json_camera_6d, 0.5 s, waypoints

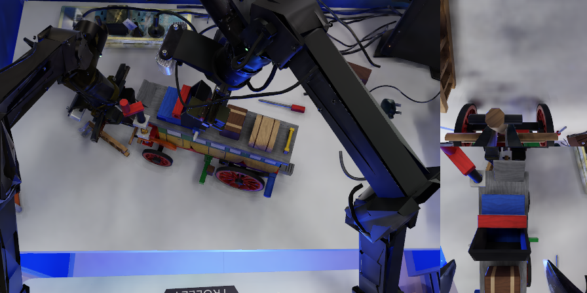R -23 -87 688, -41 24 88, 30 -88 37, 83. L -177 -51 884, 42 47 77, 29 -88 38, 10. Camera 856, 6 -38 -92
{"right": {"position": [-0.023, -0.087, 0.688], "rotation": [-0.861, -0.416, -0.293, 0.297, -0.878, 0.375], "gripper": 0.083}, "left": {"position": [-0.177, -0.051, 0.884], "rotation": [-0.859, -0.061, 0.508, 0.287, -0.880, 0.379], "gripper": 0.010}}

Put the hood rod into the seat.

{"right": {"position": [-0.013, -0.087, 0.677], "rotation": [-0.870, -0.414, -0.267, 0.296, -0.872, 0.389], "gripper": 0.084}, "left": {"position": [-0.177, -0.051, 0.884], "rotation": [-0.860, -0.060, 0.507, 0.285, -0.880, 0.379], "gripper": 0.000}}
